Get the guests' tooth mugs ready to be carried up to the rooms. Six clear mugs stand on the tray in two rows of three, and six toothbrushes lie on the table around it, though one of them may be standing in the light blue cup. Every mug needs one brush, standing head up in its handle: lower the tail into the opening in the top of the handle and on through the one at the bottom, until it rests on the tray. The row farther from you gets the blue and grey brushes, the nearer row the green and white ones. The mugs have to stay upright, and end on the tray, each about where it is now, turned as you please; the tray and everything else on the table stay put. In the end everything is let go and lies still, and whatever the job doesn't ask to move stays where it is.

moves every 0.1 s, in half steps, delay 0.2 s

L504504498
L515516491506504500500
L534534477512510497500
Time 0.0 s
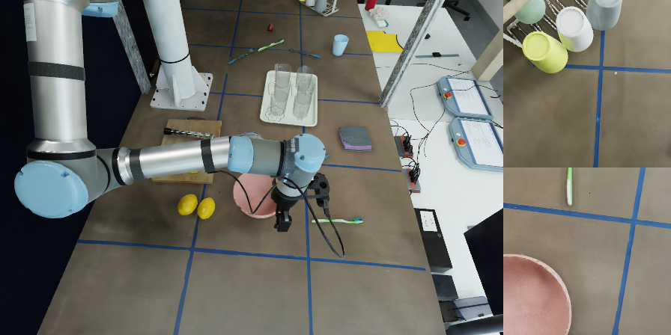C555 R520696343488599504505505400088 L550681731500600501496501400087

L557556457519516492500
L581578433523522488500
L600600404527528482500
L616620368526534476500
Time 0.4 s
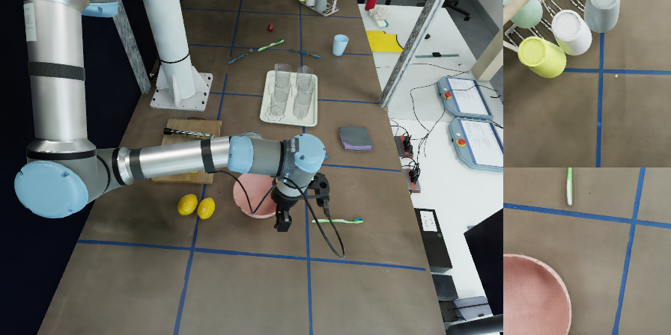C555 R520696343488599504505505400088 L554685728501600507492507401087

L623636329523536468500
L595608356516530473500
L590618324509530467500
L579626289501532464500
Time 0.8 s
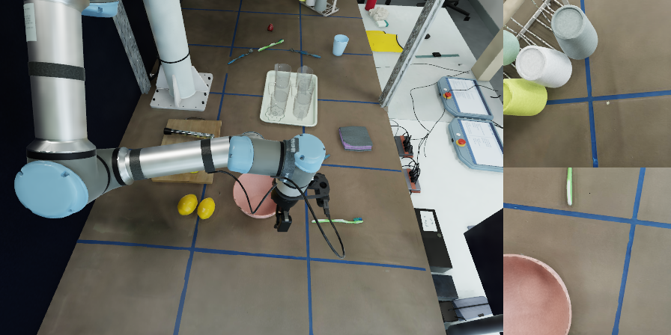C555 R520696343488599504505505400088 L568700713513598517480519404087

L560600325500524470500
L551612287491526467500
L532616255481526463500
L520592298484520471500
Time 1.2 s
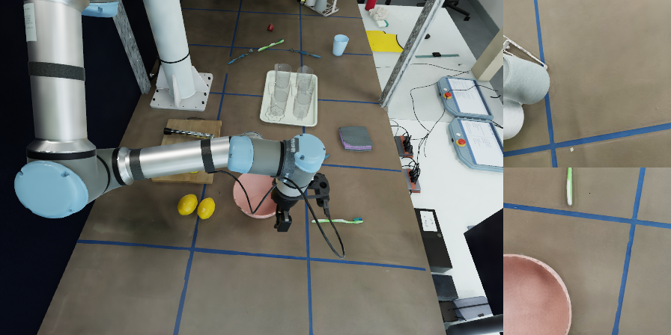C555 R520696343488599504505505400088 L577713691527595516472524407087

L501598269473520468500
L480594253467520469500
L478574301472516476500
L461572289466514477500
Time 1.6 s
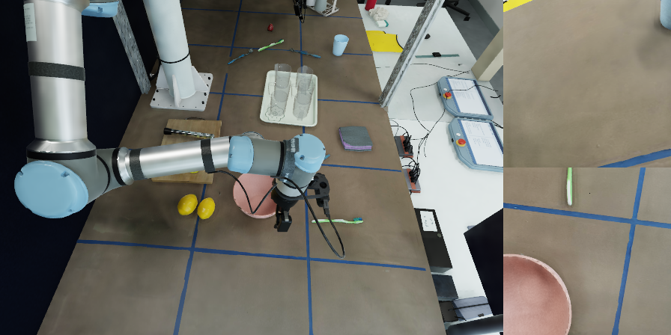C555 R520696343488599504505505400088 L579725665541591505466520408087

L449564291462512481500
L439560296460510483500
L437550317463508487500
L446536358469506490500
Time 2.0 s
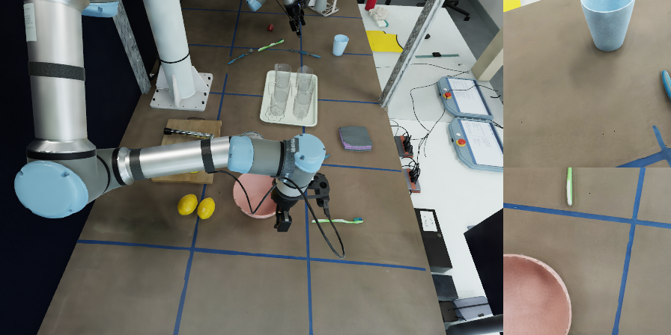C555 R520696343488599504505505400088 L574734639549586490462511408087

L462522407479504494500
L478512446488502497500
L488506471494502498500
L495502486
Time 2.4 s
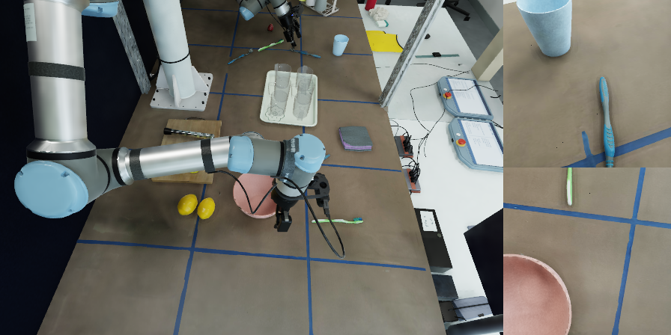C555 R520696343488599504505505400088 L568738623552583479460501408087

L497500492
L500500496
hold
hold
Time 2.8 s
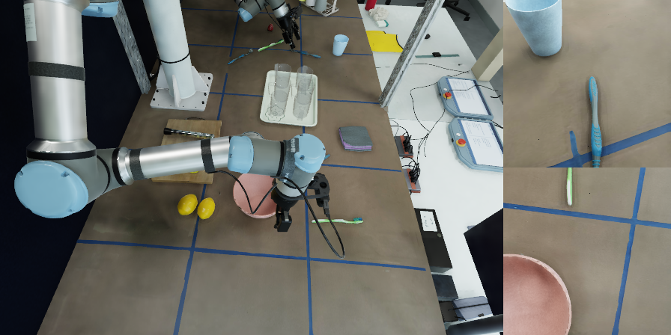C555 R520696343488599504505505400088 L567739622552582477460500409087

hold
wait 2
L500502500500500500460
L500504500500500500460
L502506500500500500460
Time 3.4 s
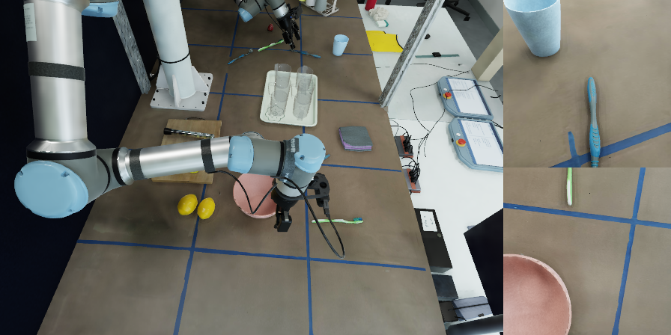C555 R520696343488599504505505400088 L567739622552582477460500409087

L502506500
L502508500500500500460
L502508498500500500474
L502508498500500500486
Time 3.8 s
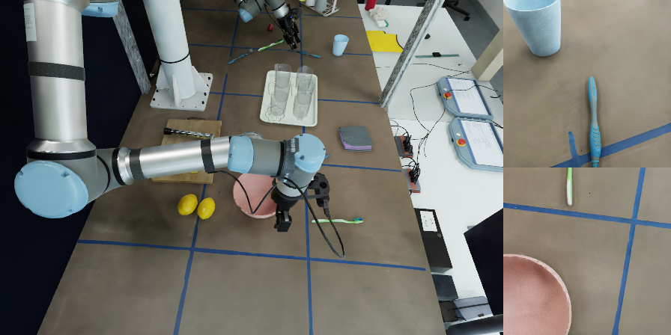C555 R520696343488599504505505400088 L568739622552582477460500409047

L500508498500500500486
L500508498
L500508500
L502508500
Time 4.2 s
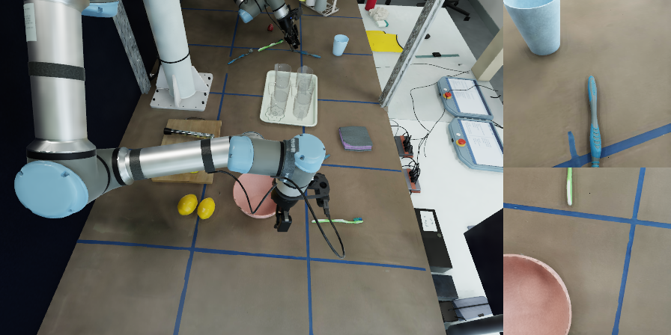C555 R520696343488599504505505400088 L568740621552582477459500409034

L502508500
L502508500
L502508498
L502508498
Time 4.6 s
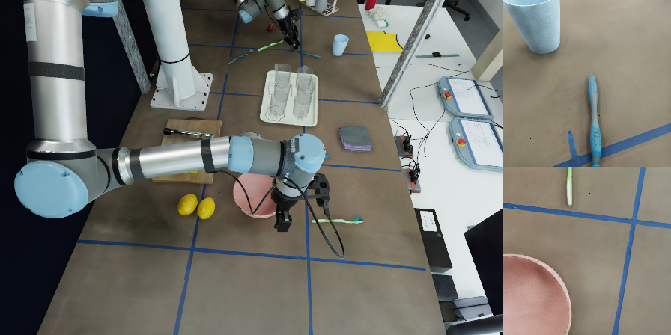C555 R520696343488599504505505400088 L568741622552582477459500409034

L502508498
L500508498
L500508498
L500508500
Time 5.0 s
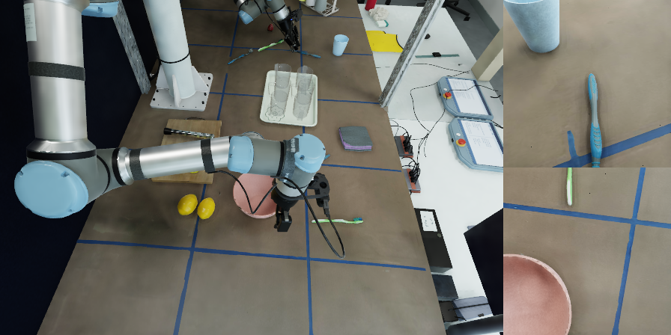C555 R520696343488599504505505400088 L568742621552582477459500409034

L502508500
L502508500
L502506500
L500506498500498500484
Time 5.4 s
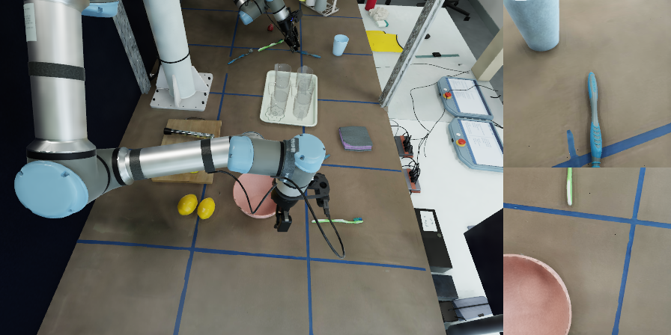C555 R520696343488599504505505400088 L568743621552582477459500409034

L500508498500498500484
L500508498500498500484
L500508500
L500508500
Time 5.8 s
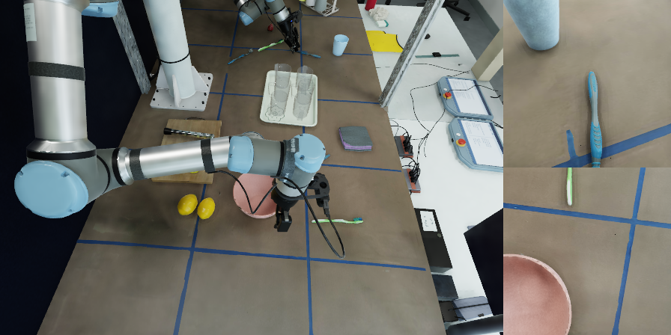C555 R520696343488599504505505400088 L569744621552582477460500408021

L500508500
L500508500
L498510500
L498510500
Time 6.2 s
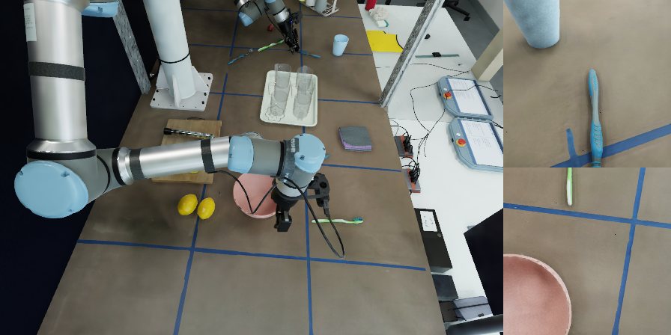C555 R520696343488599504505505400088 L569745621552582478460500408018

L498510500
L500508500
L500508500
L500508500
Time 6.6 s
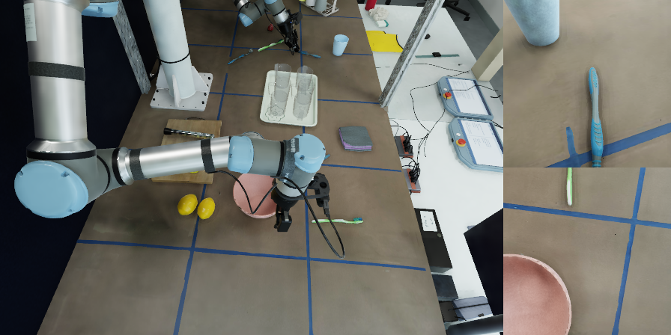C555 R520696343488599504505505400088 L568746621552582478460500408018

L500508500
L500508500
L500508498
L500508498
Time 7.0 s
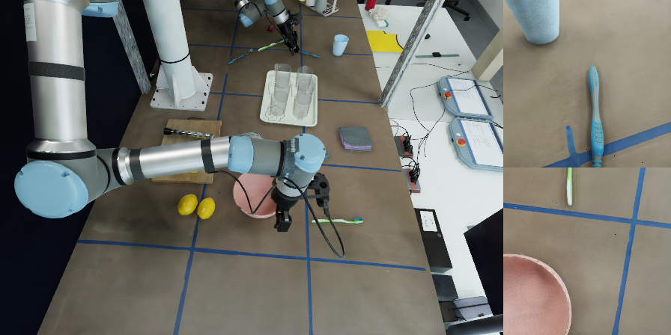C555 R520696343488599504505505400088 L569747621552582478460500408018

L500508498
L500500500
L500500500
L498498502
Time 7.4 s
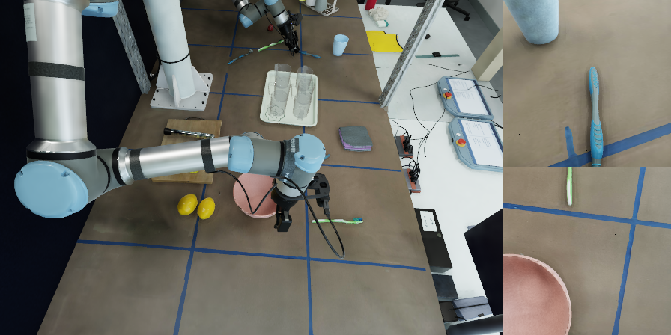C555 R520696343488599504505505400088 L569747621553582477460500408018

L498496502
L498494502
L500492502
L500492502
L502494502500500500482
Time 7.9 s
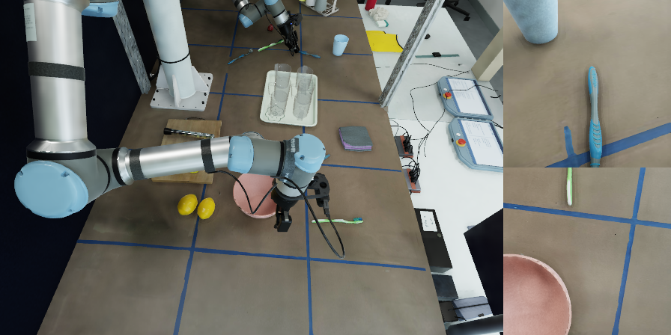C555 R520696343488599504505505400088 L569747621552582478460500408018

L502496502500500500482
L502498502500500500482
hold
L500498502500500498495
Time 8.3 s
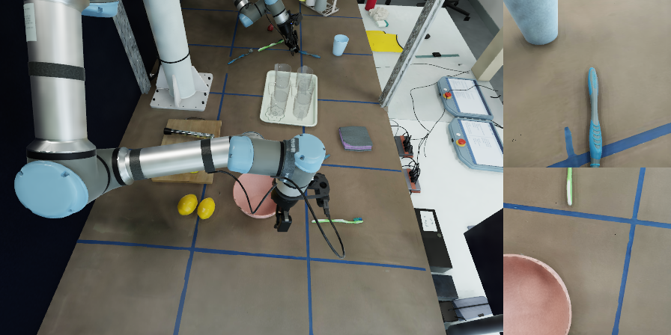C555 R520696343488599504505505400088 L569747621552582478460500408005

L500498502500500498495
L500500502500500500495
hold
hold
hold
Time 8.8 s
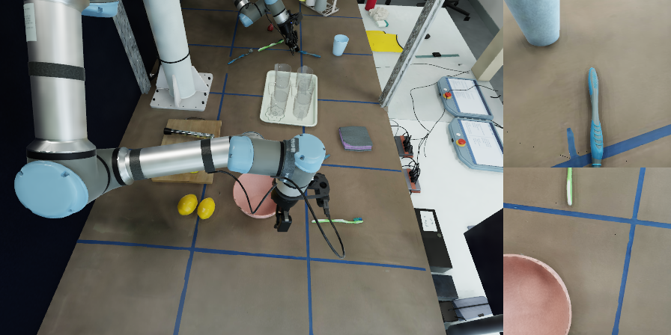C555 R520696343488599504505505400088 L569746621553582478460500408005

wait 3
L502478500
L502456500
L500418494502502500495
L499390490506504502495
L498370476514512505495
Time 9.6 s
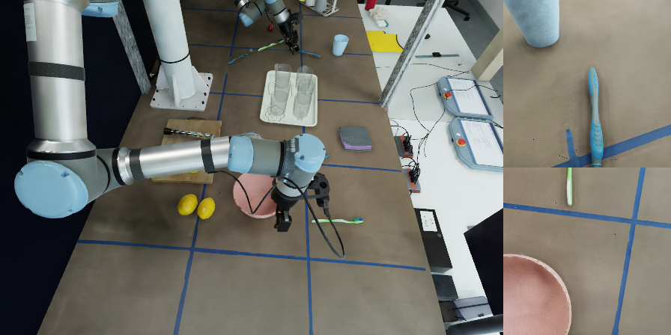C555 R520696343488599504505505400088 L569744621552582478460500408005

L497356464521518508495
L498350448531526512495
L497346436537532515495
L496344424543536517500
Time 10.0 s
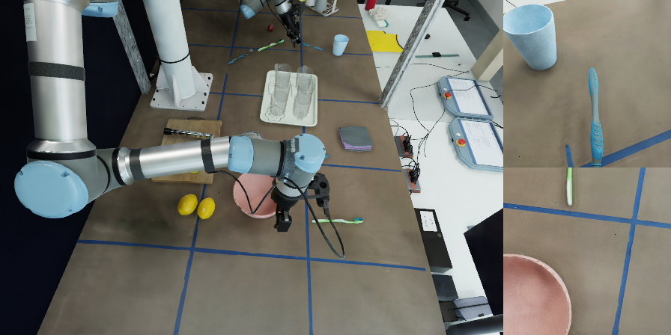C555 R520696343488599504505505400088 L569728618549585481455505411002

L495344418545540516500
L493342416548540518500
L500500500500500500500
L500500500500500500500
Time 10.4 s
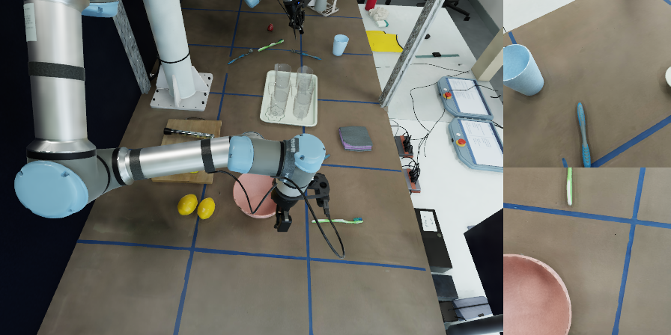C555 R520696343488599504505505400088 L569710609541591490442517421000

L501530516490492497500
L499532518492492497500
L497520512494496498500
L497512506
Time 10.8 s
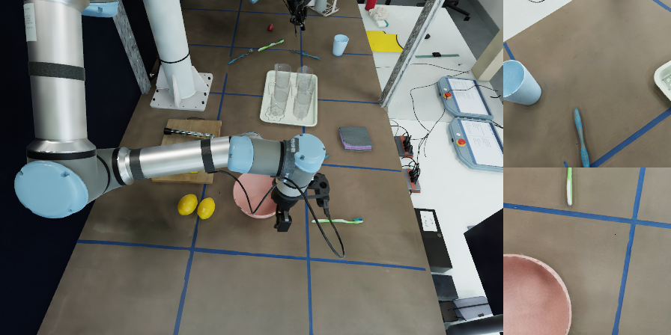C555 R520696343488599504505505400088 L569708608540591490441518421000

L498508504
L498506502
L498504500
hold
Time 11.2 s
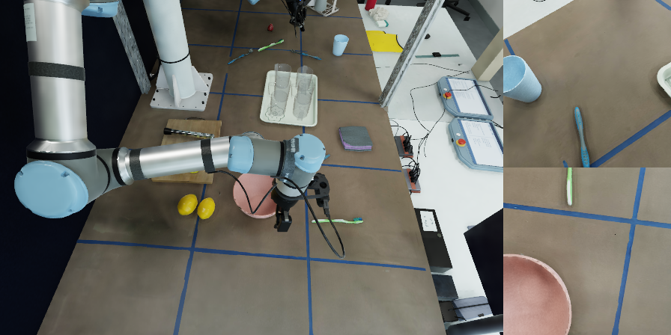C555 R520696343488599504505505400088 L569710609541591489442517421000

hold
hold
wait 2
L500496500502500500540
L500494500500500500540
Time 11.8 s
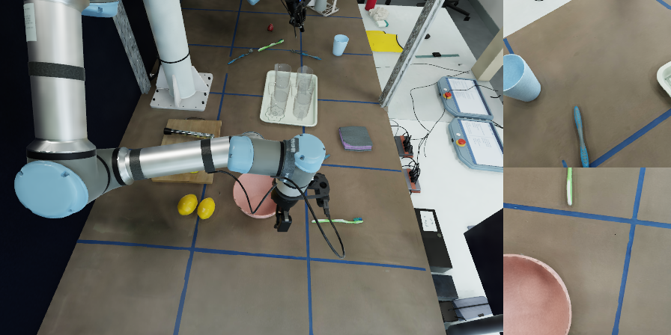C555 R520696343488599504505505400088 L569710609541591489442517421000

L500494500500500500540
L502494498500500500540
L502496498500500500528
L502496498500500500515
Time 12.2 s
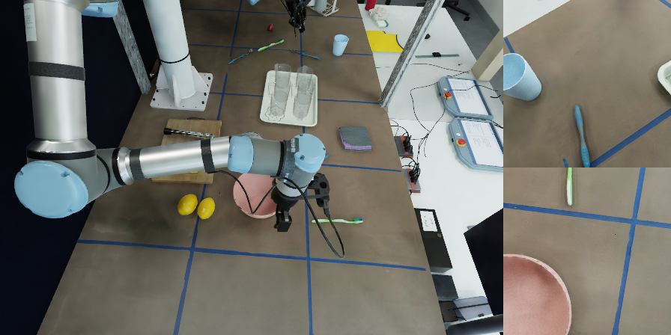C555 R520696343488599504505505400088 L569710609541591490442517421027

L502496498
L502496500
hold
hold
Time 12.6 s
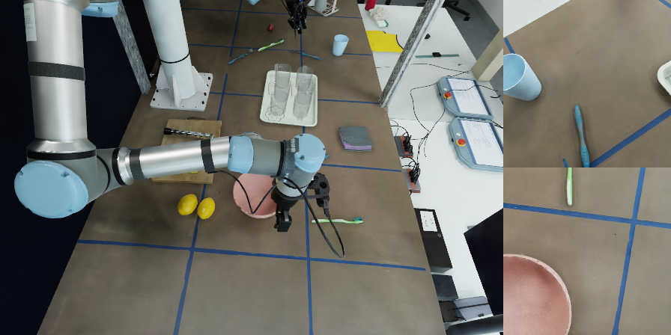C555 R520696343488599504505505400088 L569710609541591490442517421042

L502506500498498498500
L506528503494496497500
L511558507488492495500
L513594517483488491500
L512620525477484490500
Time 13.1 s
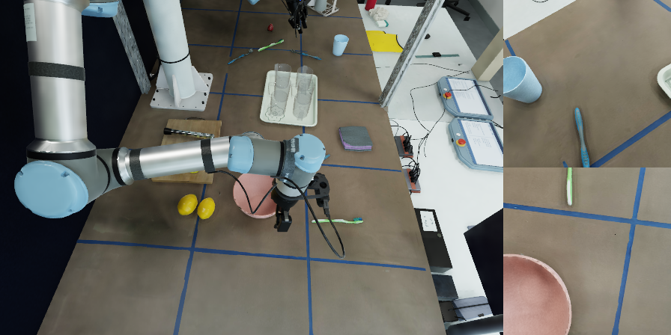C555 R520696343488599504505505400088 L570710609542590489443517420042

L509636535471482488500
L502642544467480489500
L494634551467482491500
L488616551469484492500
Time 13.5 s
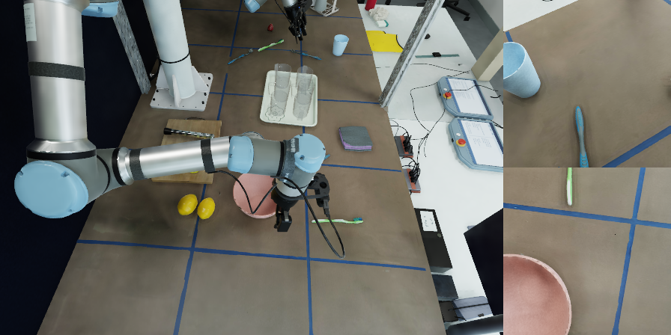C555 R520696343488599504505505400088 L572724611547587483448511415042

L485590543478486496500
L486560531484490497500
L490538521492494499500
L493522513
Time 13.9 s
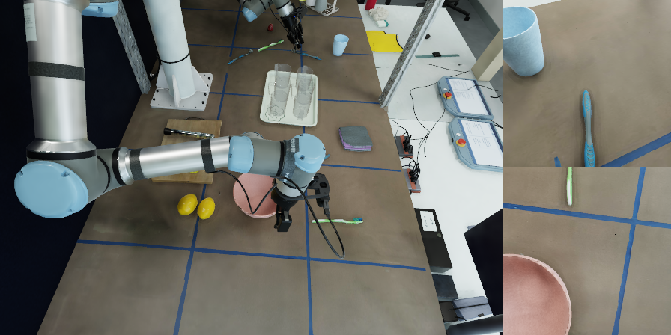C555 R520696343488599504505505400088 L571737616551583476454502411042

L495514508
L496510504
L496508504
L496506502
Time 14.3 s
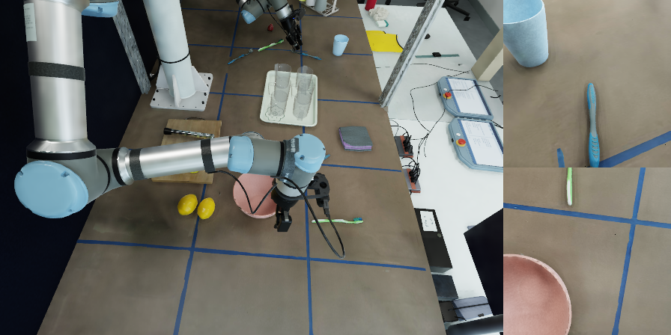C555 R520696343488599504505505400088 L570739618551582475455500410042

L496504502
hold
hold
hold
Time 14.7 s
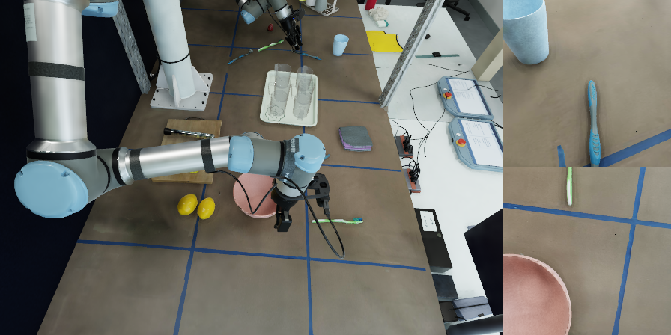C555 R520696343488599504505505400088 L570740618551582475456500410042

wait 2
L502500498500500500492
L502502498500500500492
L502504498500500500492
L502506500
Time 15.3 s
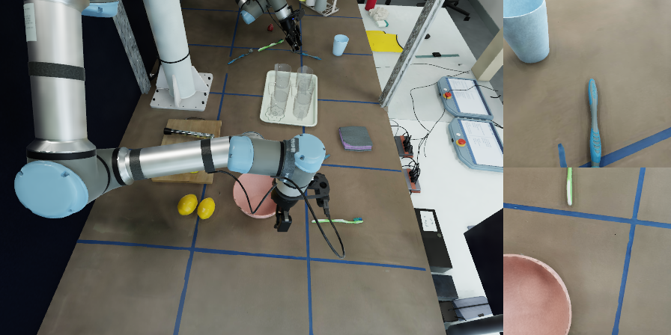C555 R520696343488599504505505400088 L570740618551582475456500410042

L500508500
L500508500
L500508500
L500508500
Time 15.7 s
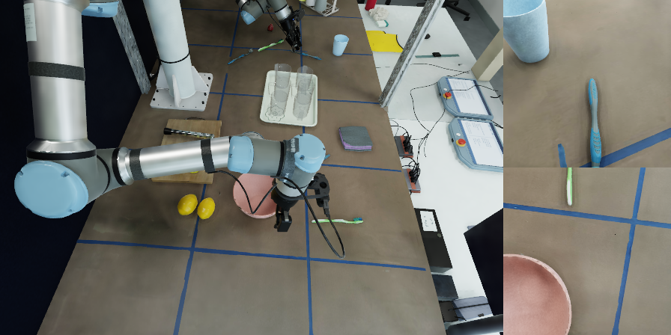C555 R520696343488599504505505400088 L570740618551582475456501410034

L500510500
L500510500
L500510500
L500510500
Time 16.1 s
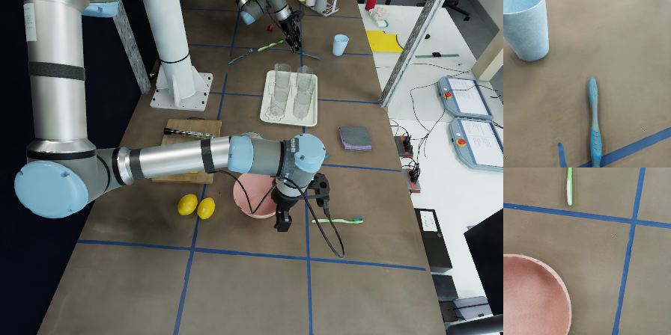C555 R520696343488599504505505400088 L570741618551582475456501410034

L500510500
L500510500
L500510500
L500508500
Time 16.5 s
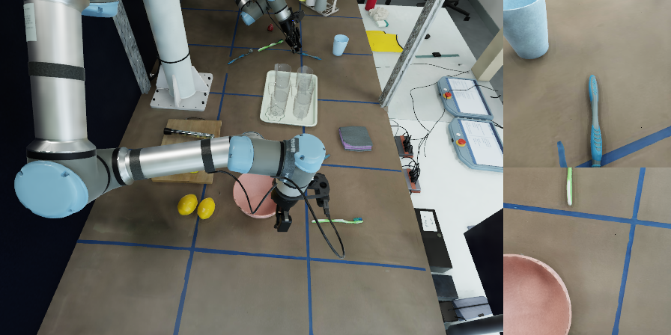C555 R520696343488599504505505400088 L570742618551582475456501410034

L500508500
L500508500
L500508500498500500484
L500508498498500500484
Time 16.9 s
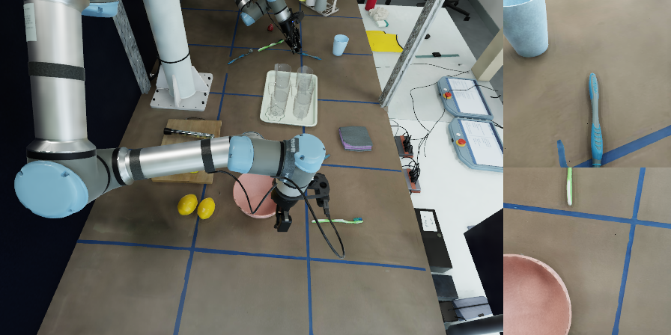C555 R520696343488599504505505400088 L570743618551582475456501410034

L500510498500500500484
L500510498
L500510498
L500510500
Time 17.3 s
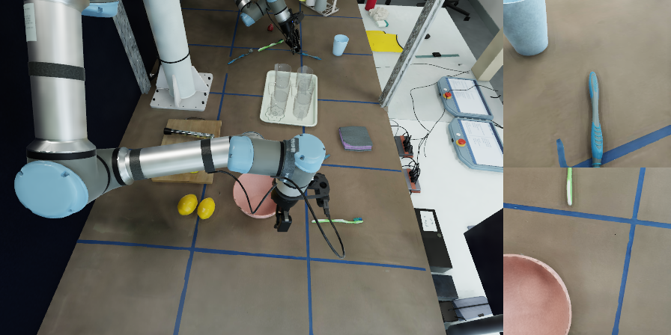C555 R520696343488599504505505400088 L570744618551582475456500410018

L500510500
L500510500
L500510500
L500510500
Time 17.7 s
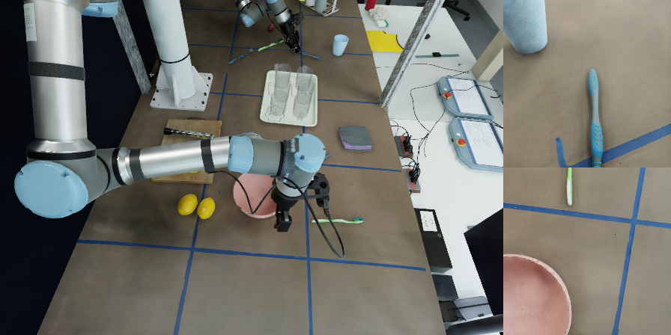C555 R520696343488599504505505400088 L570745618551582475456501410018

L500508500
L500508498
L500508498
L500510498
